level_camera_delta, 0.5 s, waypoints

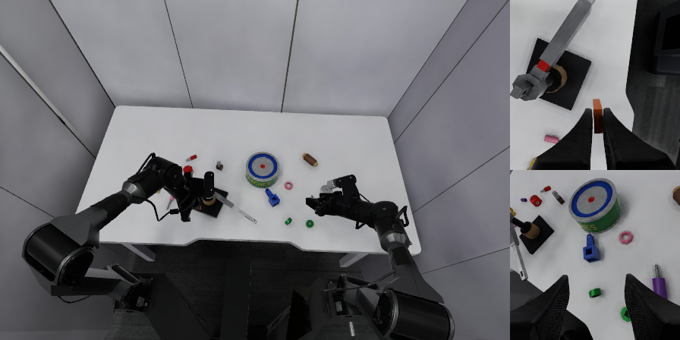R 203 766 336, -56 67 49, 82 37 43, 48. L -164 786 323, 15 99 3, 7 2 -100, 7. Camera 936, 2 87 49, 100 -2 0

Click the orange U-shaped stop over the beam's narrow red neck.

R500500500500500500501 L536456540506427498493
